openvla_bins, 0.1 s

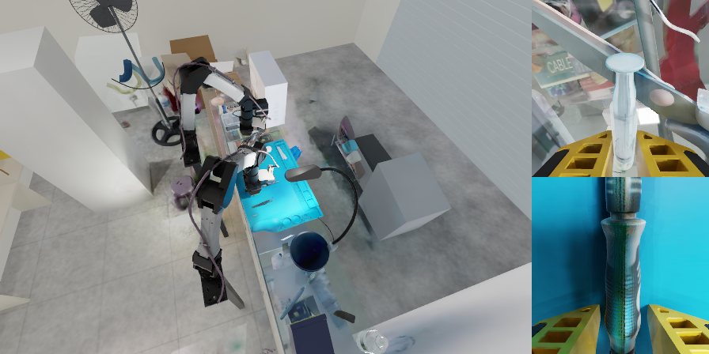R -60 49 1063, -1 55 84, 31 80 -52, 33. L -102 -238 1254, -8 42 90, 2 91 -42, 13. Camera 930, 0 -55 -84

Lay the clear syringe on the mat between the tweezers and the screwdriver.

128 121 119 135 130 126 90 132 123 117 130 136 125 0
